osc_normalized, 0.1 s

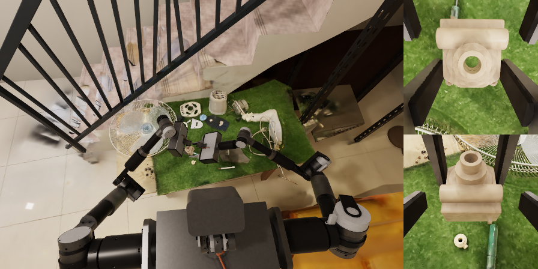R 452 51 152, 22 76 -61, 96 -28 1, 67. L 460 85 150, -6 -26 -96, -97 26 -1, 39. Camera -5 19 1209, 46 -2 -89, -8 -100 -2

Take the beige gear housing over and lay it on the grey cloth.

[-0.004, 0.002, 0.005, 0.000, 0.000, 0.000, -0.65, 0.000, 0.000, 0.000, 0.000, 0.000, 0.000, 0.22]
